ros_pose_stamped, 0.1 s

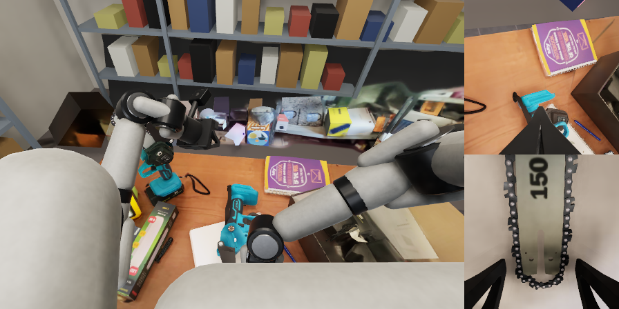R 208 7 22, -1 0 -100, -98 20 0, 63. L 509 100 258, 38 -56 -73, -43 -81 40, 0. Base. Camera 62 62 672, 70 0 -72, 0 -100 0
right_pose: {position: {x: 0.2080, y: 0.0071, z: 0.0220}, orientation: {x: 0.631, y: -0.776, z: -0.001, w: 0.003}}
right_gripper: {position: 0.0633}
left_pose: {position: {x: 0.5087, y: 0.1004, z: 0.2582}, orientation: {x: 0.917, y: -0.159, z: 0.254, w: 0.262}}
left_gripper: {position: 0.0000}
base: {forward: 0.0000, left: 0.0000, turn_left: 0.000}

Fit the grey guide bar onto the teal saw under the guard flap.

right_pose: {position: {x: 0.2088, y: 0.0074, z: 0.0222}, orientation: {x: 0.630, y: -0.776, z: -0.001, w: 0.003}}
right_gripper: {position: 0.0223}
left_pose: {position: {x: 0.5087, y: 0.1004, z: 0.2580}, orientation: {x: 0.917, y: -0.159, z: 0.254, w: 0.262}}
base: {forward: -0.0002, left: 0.0000, turn_left: 0.000}
